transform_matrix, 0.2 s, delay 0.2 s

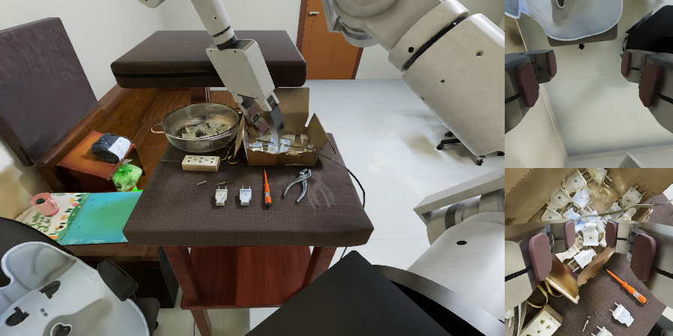R 529 -436 86, -12 -41 -91, -98 -8 16, 54. L 443 441 -26, -6 -1 -100, -65 -76 5, 102. Base. Head -35 40. Camera 48 -35 475, 63 -44 -65, -57 -82 0
right matrix: 0.136 -0.983 -0.120 0.529 -0.910 -0.076 -0.407 -0.436 0.392 0.164 -0.905 0.086; gripper: 0.054
left matrix: 0.758 -0.649 -0.058 0.443 -0.651 -0.759 -0.011 0.441 -0.037 0.046 -0.998 -0.026; gripper: 0.102
base: 0.000 0.000 0.000
head: -0.611 0.696

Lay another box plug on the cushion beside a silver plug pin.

right matrix: 0.136 -0.983 -0.120 0.527 -0.910 -0.076 -0.407 -0.441 0.392 0.164 -0.905 0.077; gripper: 0.055
head: -0.610 0.696
